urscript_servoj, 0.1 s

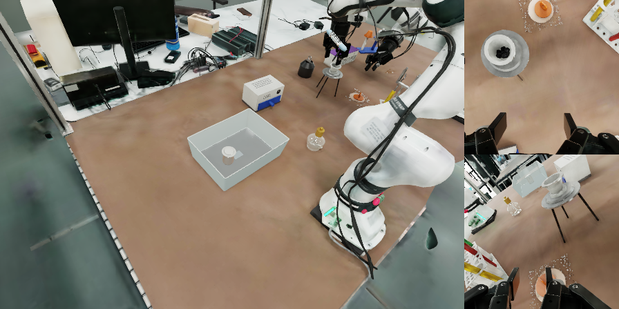R joints 20 12 -6 -142 83 118 -116, 391 -228 142, -10 88 -47, 85 -16 -49, 37. L joints -89 30 57 -99 -35 110 86, 458 84 246, -12 -10 -99, -95 30 9, 76. Camera -57 1133 788, 48 -45 -76, -62 -78 7
servoj([0.3407, 0.2125, -0.1026, -2.4865, 1.4465, 2.0515, -2.0209]) # right
rq_move(148) # right
servoj([-1.5620, 0.5281, 0.9887, -1.7251, -0.6129, 1.9207, 1.5073]) # left
rq_move(36) # left

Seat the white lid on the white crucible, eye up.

rq_move(147) # right
servoj([-1.6320, 0.3850, 1.0492, -1.8709, -0.5457, 1.9763, 1.6128]) # left
